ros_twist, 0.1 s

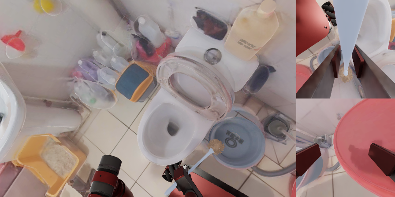R 388 -423 270, 78 0 -62, -32 -86 -40, 92. L 296 261 557, 16 21 -96, 48 84 26, 20. Camera 535 352 1466, -1 26 -97, 46 -86 -23

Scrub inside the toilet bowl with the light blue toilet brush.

right_twist: {linear: {x: 0.000, y: 0.000, z: 0.000}, angular: {x: 0.00, y: 0.00, z: 0.00}}
right_gripper: {position: 0.092}
left_twist: {linear: {x: -0.002, y: 0.013, z: 0.002}, angular: {x: 0.02, y: -0.01, z: 0.04}}
left_gripper: {position: 0.000}
